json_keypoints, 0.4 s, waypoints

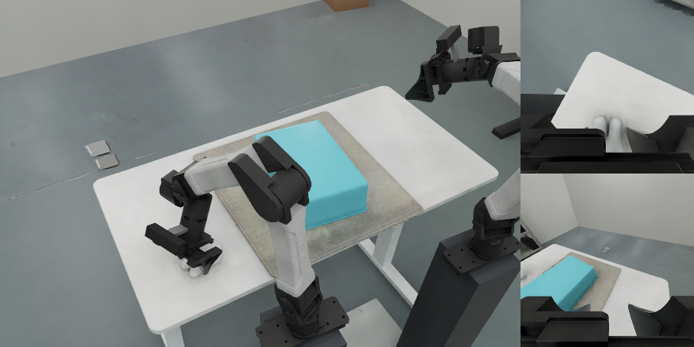R 364 -256 253, 78 46 -43, 50 -87 -1, 74. L 244 414 21, -24 38 -89, 86 50 -1, 74. Camera -437 547 960, 66 -29 -69, -40 -91 0
{"right": {"points": [270.1, -310.6, 303.9, 340.3, -215.1, 253.2, 387.3, -296.5, 252.2]}, "left": {"points": [272.7, 368.5, 127.8, 285.0, 437.9, 19.9, 203.7, 390.6, 21.2]}}

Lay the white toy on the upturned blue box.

{"right": {"points": [269.3, -310.5, 304.6, 339.6, -215.5, 253.3, 386.2, -297.1, 252.0]}, "left": {"points": [272.7, 368.4, 127.7, 282.0, 435.9, 19.9, 206.8, 392.6, 21.2]}}
